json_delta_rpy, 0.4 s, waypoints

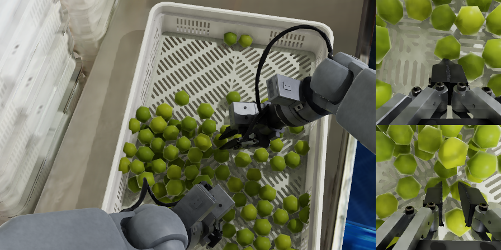R 588 -75 53, 4 62 -78, 100 -1 4, 20. L 438 -54 30, 33 -42 -84, -80 -60 -2, 0. Camera 116 33 1101, 44 -3 -90, -7 -100 0

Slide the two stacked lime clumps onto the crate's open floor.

{"right": {"position": {"x": 8.1, "y": -4.2, "z": 5.0}, "rotation": {"roll": -0.4, "pitch": -0.9, "yaw": -0.6}}, "left": {"position": {"x": -5.4, "y": -8.8, "z": 2.0}, "rotation": {"roll": -0.9, "pitch": 0.5, "yaw": -0.7}}}
